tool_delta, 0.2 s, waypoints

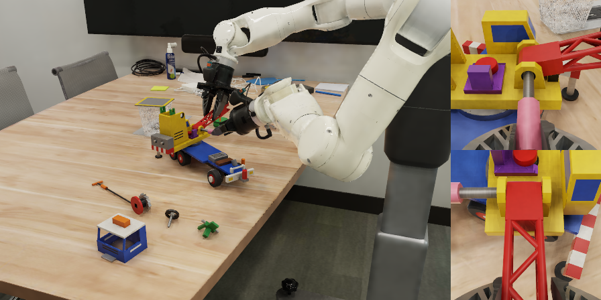R -46 424 1308, -26 88 -39, -81 1 58, 24. L -28 441 1205, -70 51 50, 58 1 81, 14. Camera 529, 0 38 93, 100 1 0

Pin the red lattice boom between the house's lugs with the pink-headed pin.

R501500499500498500488 L508501512499501500487
